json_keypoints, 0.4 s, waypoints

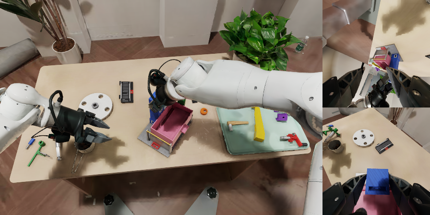R 520 12 165, 30 41 -86, 82 -57 2, 48. L 387 177 202, -3 -77 -63, 89 27 -37, 53. Camera 83 16 816, 53 -2 -85, -5 -100 0
{"right": {"points": [483.4, -36.4, 268.6, 492.0, 32.0, 164.7, 547.8, -7.0, 165.9]}, "left": {"points": [390.6, 270.3, 277.6, 419.7, 187.1, 188.3, 354.6, 167.5, 215.4]}}

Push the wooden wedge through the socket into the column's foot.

{"right": {"points": [482.8, -36.2, 267.2, 489.3, 33.3, 163.2, 548.4, -8.0, 164.3]}, "left": {"points": [390.6, 270.1, 277.8, 420.0, 187.1, 188.4, 354.4, 167.3, 215.6]}}
